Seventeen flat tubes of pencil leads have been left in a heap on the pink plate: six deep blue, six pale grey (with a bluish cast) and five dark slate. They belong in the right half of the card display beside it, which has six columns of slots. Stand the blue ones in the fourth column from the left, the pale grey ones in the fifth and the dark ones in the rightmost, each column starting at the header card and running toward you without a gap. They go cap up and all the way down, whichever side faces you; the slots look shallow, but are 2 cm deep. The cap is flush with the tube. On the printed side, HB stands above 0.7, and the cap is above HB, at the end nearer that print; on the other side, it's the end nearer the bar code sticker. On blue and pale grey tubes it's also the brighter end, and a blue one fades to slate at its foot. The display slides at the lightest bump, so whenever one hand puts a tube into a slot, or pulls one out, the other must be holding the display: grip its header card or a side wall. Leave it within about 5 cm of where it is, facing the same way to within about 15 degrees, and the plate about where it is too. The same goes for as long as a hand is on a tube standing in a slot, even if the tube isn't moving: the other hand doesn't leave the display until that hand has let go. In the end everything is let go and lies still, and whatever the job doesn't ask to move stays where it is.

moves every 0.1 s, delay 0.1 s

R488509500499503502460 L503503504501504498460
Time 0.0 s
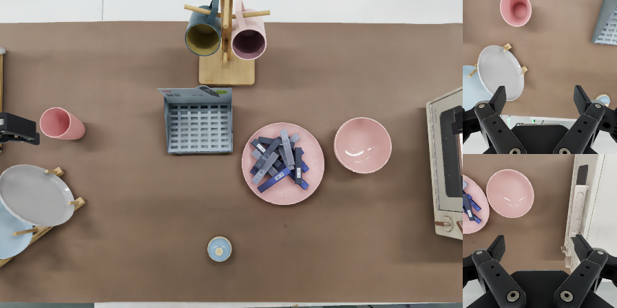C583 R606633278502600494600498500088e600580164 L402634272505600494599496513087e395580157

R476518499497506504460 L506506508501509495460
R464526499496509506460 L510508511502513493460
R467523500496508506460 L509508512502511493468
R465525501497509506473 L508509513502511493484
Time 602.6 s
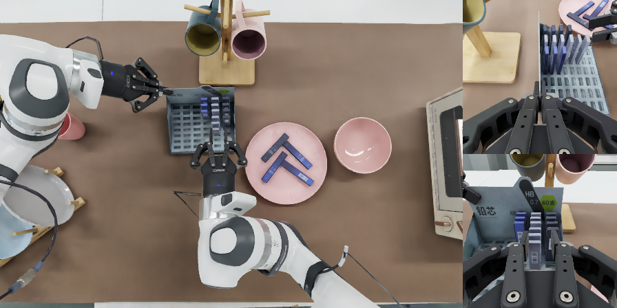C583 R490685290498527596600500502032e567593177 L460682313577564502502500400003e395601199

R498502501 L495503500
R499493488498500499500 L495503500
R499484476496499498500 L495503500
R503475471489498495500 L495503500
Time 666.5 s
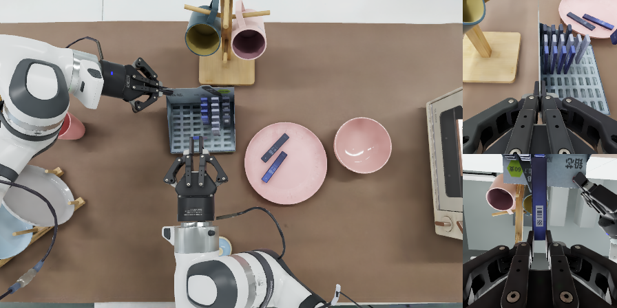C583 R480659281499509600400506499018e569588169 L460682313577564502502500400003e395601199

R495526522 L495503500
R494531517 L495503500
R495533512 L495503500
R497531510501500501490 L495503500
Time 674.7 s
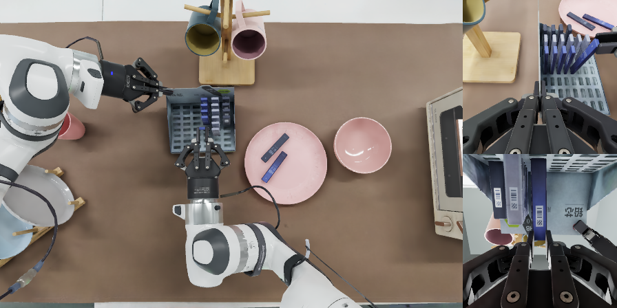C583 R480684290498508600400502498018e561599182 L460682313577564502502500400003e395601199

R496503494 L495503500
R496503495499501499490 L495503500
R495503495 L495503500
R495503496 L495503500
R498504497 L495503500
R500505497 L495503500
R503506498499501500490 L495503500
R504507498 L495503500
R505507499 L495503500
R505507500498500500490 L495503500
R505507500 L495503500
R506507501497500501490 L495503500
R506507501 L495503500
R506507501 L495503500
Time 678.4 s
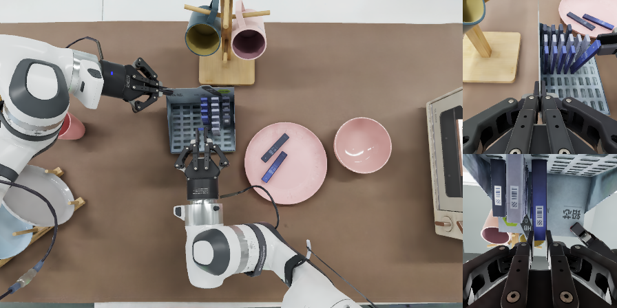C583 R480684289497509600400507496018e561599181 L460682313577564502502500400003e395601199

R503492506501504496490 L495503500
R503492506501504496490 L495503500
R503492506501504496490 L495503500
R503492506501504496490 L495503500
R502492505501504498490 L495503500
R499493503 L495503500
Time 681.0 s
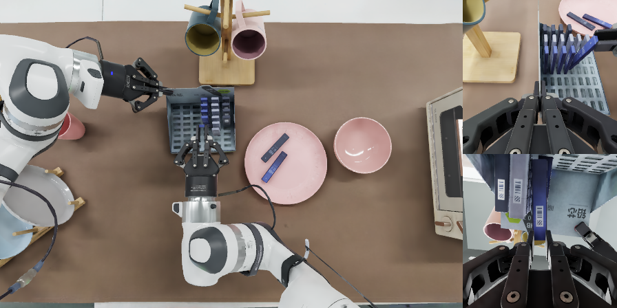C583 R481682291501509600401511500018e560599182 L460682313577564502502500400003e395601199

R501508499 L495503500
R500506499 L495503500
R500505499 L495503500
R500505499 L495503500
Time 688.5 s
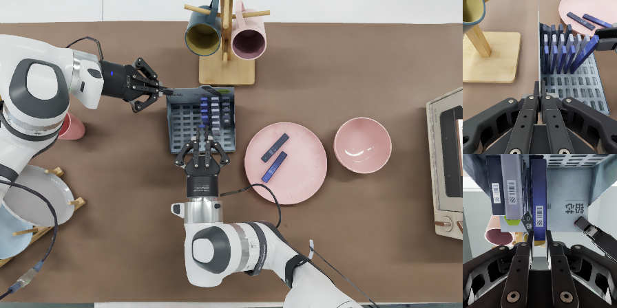C583 R480680291498510600400499498018e562597180 L460682313577564502502500400003e395601199

R506436470 L495503500
R509447458 L495503500
R511462450499500497490 L495503500
R512478445499500497490 L495503500
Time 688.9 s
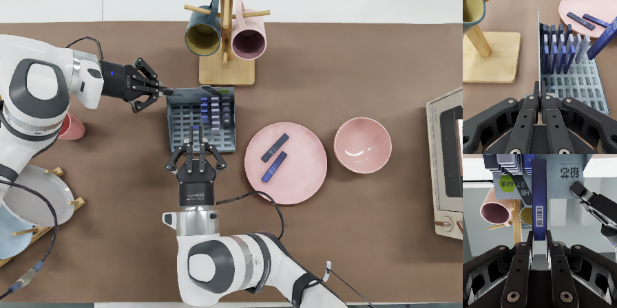C583 R479664285497510600400498497018e567591173 L460682313577564502502500400003e395601199

R513487443499501497490 L495503500
R513491443500502496490 L495503500
R513490456501502497490 L495503500
R513494462501502494490 L495503500
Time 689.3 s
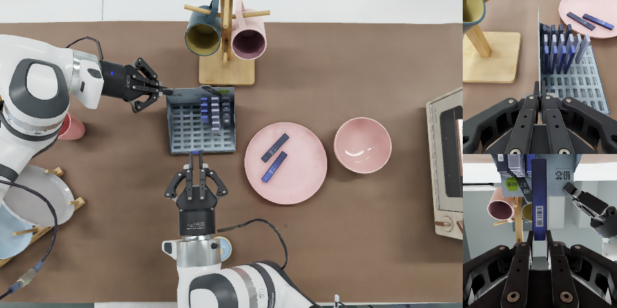C583 R479663271496512599400499496018e570587166 L460682313577564502502500400003e395601199

R514497468501503492490 L495503500
R513499470501503490490 L495503500
R511498473501503490490 L495503500
R511497479500503485490 L495503500
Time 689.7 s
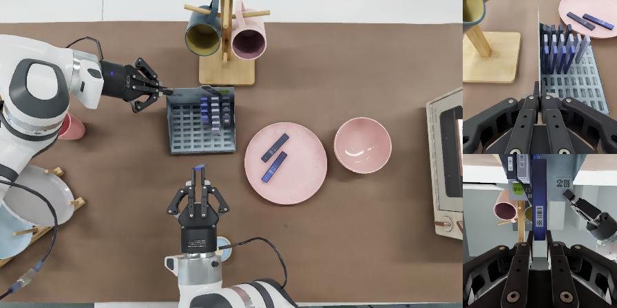C583 R480666263498512599400503497018e571586163 L460682313577564502502500400003e395601199

R511496485498504479490 L495503500
R512496491497505474490 L495503500
R510496494497505473490 L495503500
R507495497497505472490 L495503500
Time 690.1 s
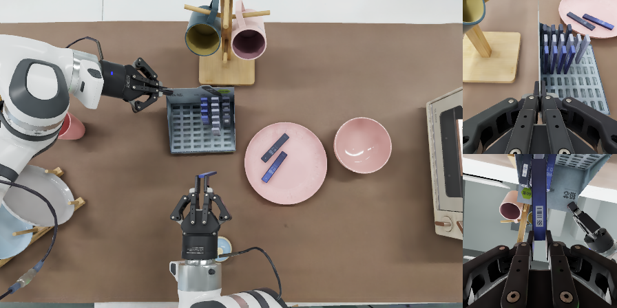C583 R482669260503515599402522499018e570586162 L460682313577564502502500400003e395601199

R504496500496505472490 L495503500
R502498502495506472490 L495503500
R500501504494506472490 L495503500
R498501503496505479490 L495503500
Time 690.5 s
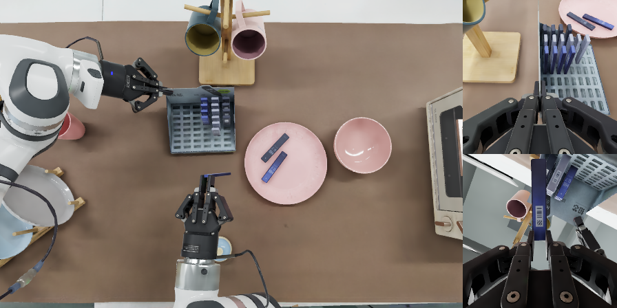C583 R485669260511517598412547501018e569586163 L460682313577564502502500400003e395601199

R497500501497503487490 L495503500
R497498499498502493490 L495503500
R498496498499502495490 L495503500
R499494497499502496490 L495503500
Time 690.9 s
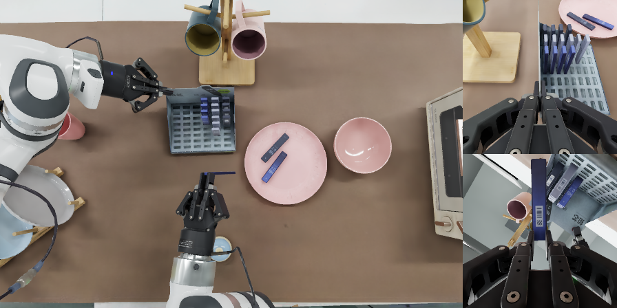C583 R485670261514518597418557501018e567587165 L460682313577564502502500400003e395601199

R499493497499502497490 L495503500
R498494497500502498490 L495503500
R498496498 L495503500
L495503500
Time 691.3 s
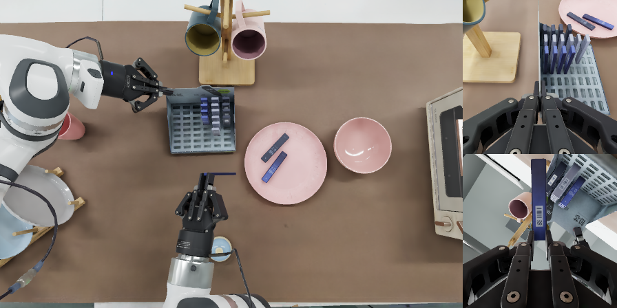C583 R484669261516518597419559502018e567588164 L460682313577564502502500400003e395601199

L495503500
R500502501 L495503500
L495503500
L495503500
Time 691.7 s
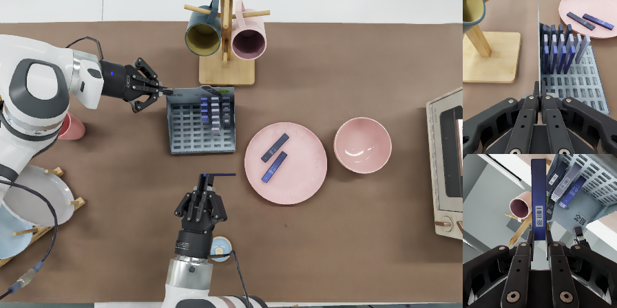C583 R484669261516518597420559503018e567588164 L460682313577564502502500400003e395601199

L495503500
L495503500
L495503500
R498495507501499507490 L495503500
R496492515503498514490 L495503500
R494488521504497520490 L495503500
R493487527505495523490 L495503500
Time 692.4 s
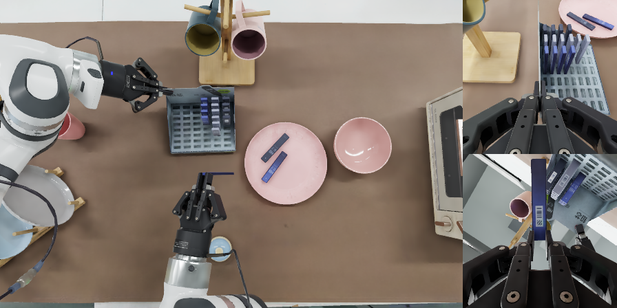C583 R484668262516518597416554504018e567588165 L460682313577564502502500400003e395601199

R492485530506494524490 L495503500
R492485530506493525490 L495503500
R492484528506493525490 L495503500
R491484526506493525490 L495503500
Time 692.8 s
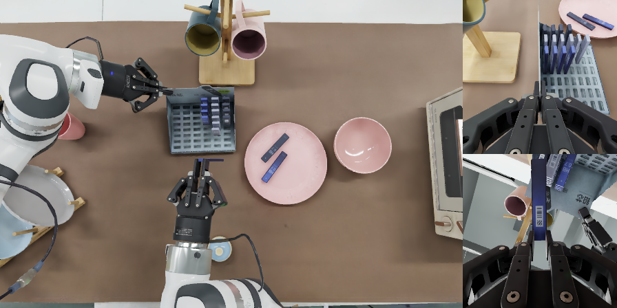C583 R482664269511516598406534505018e568588167 L460682313577564502502500400003e395601199

R491484526506493525490 L495503500
R490484525505492525490 L495503500
R492491529504493518490 L495503500
R494498532502494511490 L495503500
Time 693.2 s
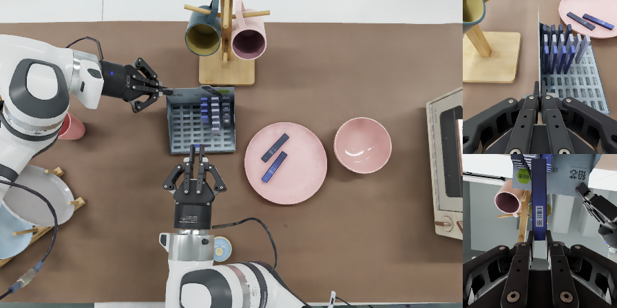C583 R480660277504513599401510503018e569588168 L460682313577564502502500400003e395601199

R495509531501495505490 L495503500
R494518530501496503490 L495503500
R493527524501496503490 L495503500
R492533519501496503490 L495503500
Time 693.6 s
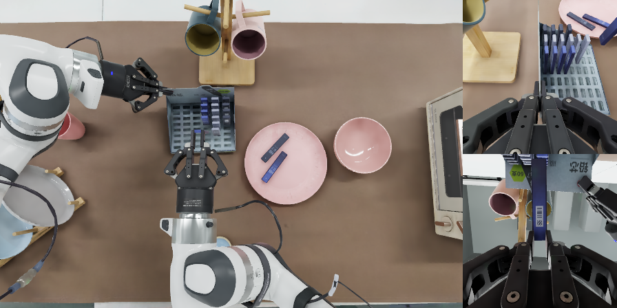C583 R480661284503512599400506502018e568590172 L460682313577564502502500400003e395601199

R493534514501496502490 L495503500
R495532512501496501490 L495503500
R496521509502496501490 L495503500
R498517509502496500490 L495503500
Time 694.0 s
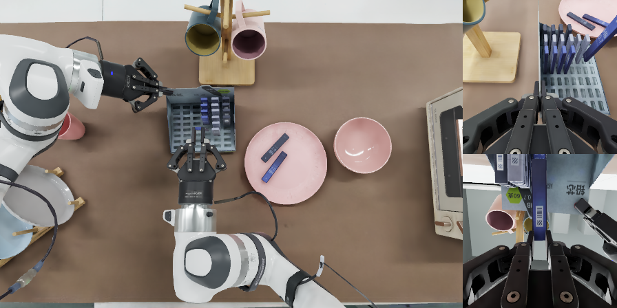C583 R479672287502513599400506501018e565594177 L460682313577564502502500400003e395601199

R499513508503497500490 L495503500
R499510507503497500490 L495503500
R499510507503497500490 L495503500
R498509507502497500490 L495503500
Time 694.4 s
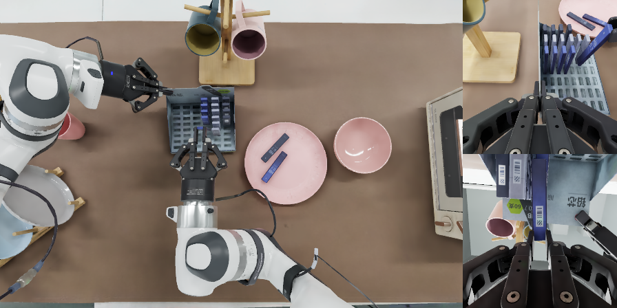C583 R480677289503513599400508502018e563596179 L460682313577564502502500400003e395601199

R498508507502497500490 L495503500
R498507506503497499490 L495503500
R499507506503497499490 L495503500
R498506505503496499490 L495503500
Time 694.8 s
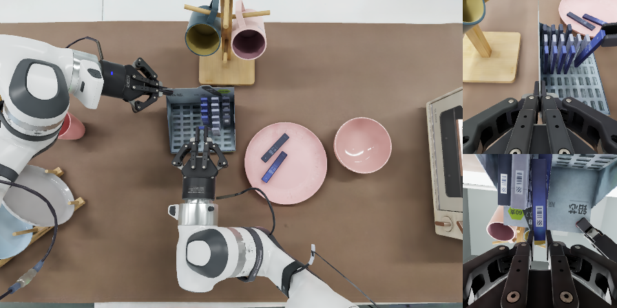C583 R481680290504513599400509502018e562598181 L460682313577564502502500400003e395601199

R497505505503496499490 L495503500
R497504504503496500490 L495503500
R496502504502496500490 L495503500
R497501504502497501490 L495503500
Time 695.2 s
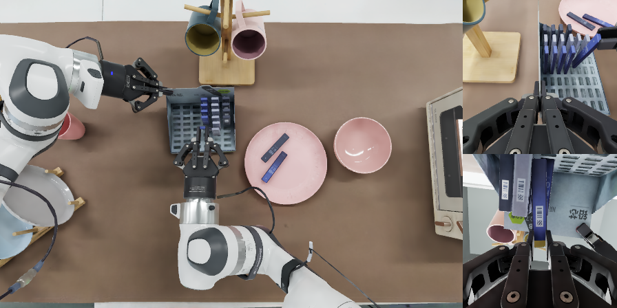C583 R481682290504513599401511502018e562598181 L460682313577564502502500400003e395601199

R497500504502497501490 L495503500
R497499503502497501490 L495503500
R497499503502497501490 L495503500
R497499503502497501490 L495503500
R497500503502497501490 L495503500
R498501502501497501490 L495503500
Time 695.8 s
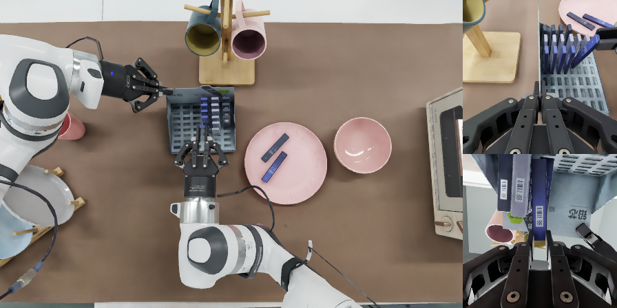C583 R481682291503512599401511501018e561599182 L460682313577564502502500400003e395601199

R498501500 L495503500
R498501499 L495503500
R499500498 L495503500
L495503500
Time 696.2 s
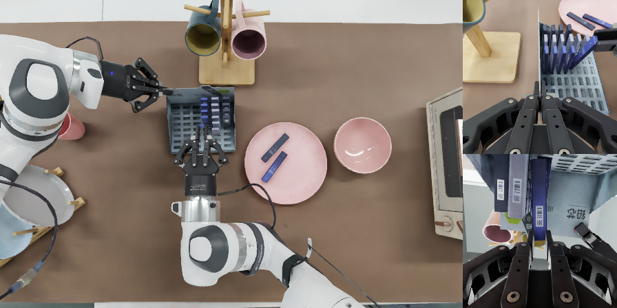C583 R480682291501511599401510500018e561599182 L460682313577564502502500400003e395601199

L495503500
L495503500
R501498499 L495503500
R501498499 L495503500
R501498499 L495503500
R501498499 L495503500
R501498499 L495503500
R501498499 L495503500
R501498499 L495503500
R501498499 L495503500
R502501499 L495503500
R503504499 L495503500
R503507499 L495503500
R502510498 L495503500
